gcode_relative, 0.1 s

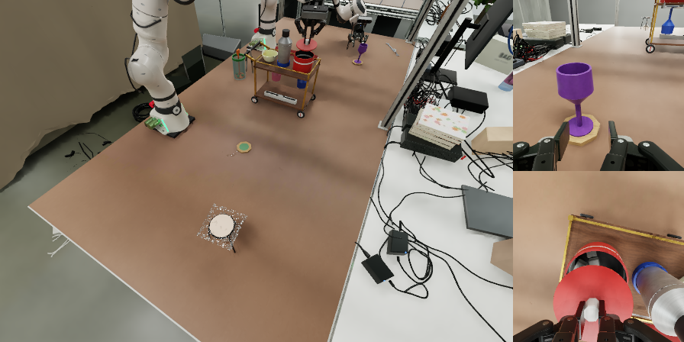R 499 -44 348, -3 14 -99, -96 -26 0, 18. L 642 683 81, 27 -91 -32, -96 -28 0, 47. Camera 825 -1088 780, -30 52 -80, 87 49 -1

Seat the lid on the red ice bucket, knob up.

T1 G91 G1 X1.0 Y0.2 Z-0.4 A0.0 B0.0 C0.0 S0.6
T2 G91 G1 X1.0 Y-0.5 Z-1.1 A0.0 B0.0 C0.0 S47.1
